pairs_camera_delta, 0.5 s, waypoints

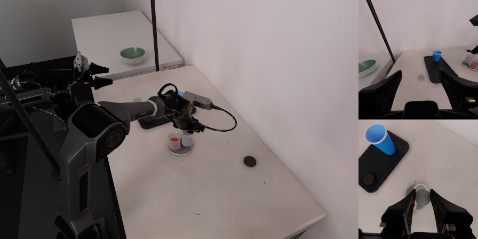R 34 33 846, 22 35 91, 88 33 -34, 35. L -312 -186 978, 89 -7 45, 39 64 -67, 94. Camera 702, 0 -73 -69

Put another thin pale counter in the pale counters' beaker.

R: position x=+2 y=-1 z=+14 rotation rx=-0.6 ry=-0.4 rz=-0.3 grip=-13 | L: position x=+0 y=+0 z=+0 rotation rx=-0.1 ry=+0.0 rz=+0.0 grip=+1
